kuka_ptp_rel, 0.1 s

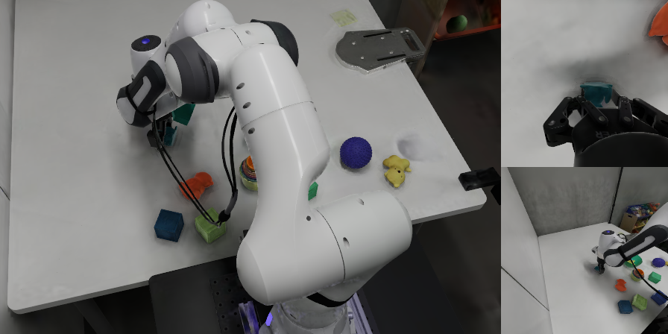R joints 8 62 9 -87 -14 148 -38, 637 193 13, -3 1 -100, -89 46 3, 64. Camera -293 183 1159, 56 -14 -82, -25 -97 0

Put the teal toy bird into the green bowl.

PTP_REL {A1 -0.06, A2 0.01, A3 0.04, A4 0.01, A5 0.03, A6 0.05, A7 -0.06}
GRIP(22.7)
